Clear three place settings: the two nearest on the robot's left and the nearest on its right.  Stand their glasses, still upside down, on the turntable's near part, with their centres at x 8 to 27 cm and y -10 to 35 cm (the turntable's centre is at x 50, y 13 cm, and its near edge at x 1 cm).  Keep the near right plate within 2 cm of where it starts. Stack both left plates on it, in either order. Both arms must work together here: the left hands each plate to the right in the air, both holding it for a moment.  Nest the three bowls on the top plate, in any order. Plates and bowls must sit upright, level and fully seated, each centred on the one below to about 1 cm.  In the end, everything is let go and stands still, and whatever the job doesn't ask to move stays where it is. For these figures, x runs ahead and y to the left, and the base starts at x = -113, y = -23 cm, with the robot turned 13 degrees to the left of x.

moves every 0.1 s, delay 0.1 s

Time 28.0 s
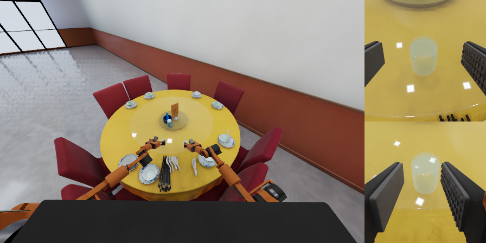C543 R514705401473564572594500535036e580643277 L457705408519564574597499476071e404645277 E500543

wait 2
R501500499e501501500
R502501498498502502500e501501498
R504503495496506505500e500502496
R505504493495509507500e500503494
R508506491494510509500e500504491
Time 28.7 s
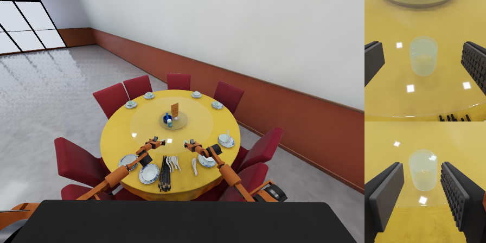C543 R516706400475566571596508527036e580643276 L457705408519564574597499476071e404645277 E500543

R511506489493513511500e500505489
R512507487492515512500e500505488
R514508486491517512500e500505488
R517509485490519513500e500506487
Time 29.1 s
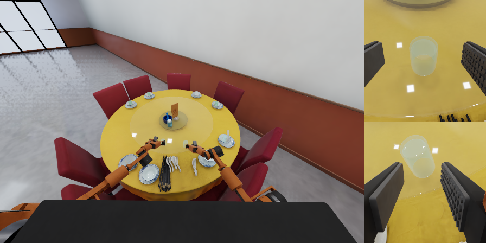C543 R521709395478569568596528503036e580645271 L457705408519564574597499476071e404645277 E500543

R520509484491520514500e500506485
R522509482491522515500e500506483
R524510481490523515500e500506484
R526510481490524514500e500505485
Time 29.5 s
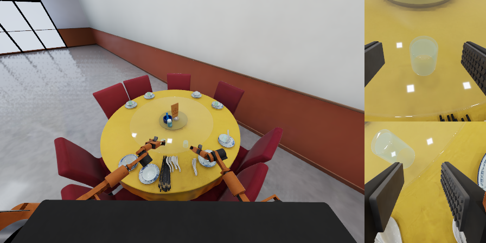C543 R530712388483574565582547467036e580648265 L457705408519564574597499476071e404645277 E500543

R528510480491525513500e500505484
R528510480491525513500e500505484
R529510479492525513500e500504484
R529508480493525512500e500504484
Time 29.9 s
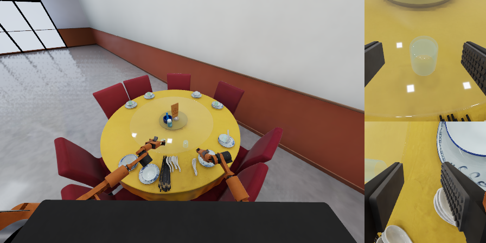C543 R542716379491580560552555434036e580649259 L457705408519564574597499476071e404645277 E500543

R529509479493524510500e500503486
R527508480494522509500e500503487
R525507481495520508500e500503487
R523506483495518507500e500502489
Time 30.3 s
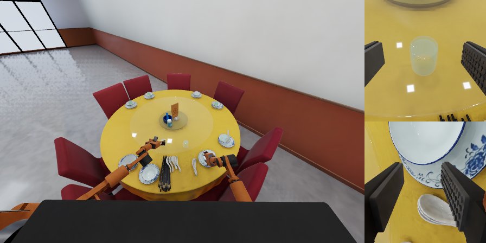C543 R553719371499584554518554417036e580651253 L457705408519564574597499476071e404645277 E500543

R520505485496516506500e500502491
R516505488498513505500e501502492
R512504491498509503500e501501494
R507502494499505501500e500501497
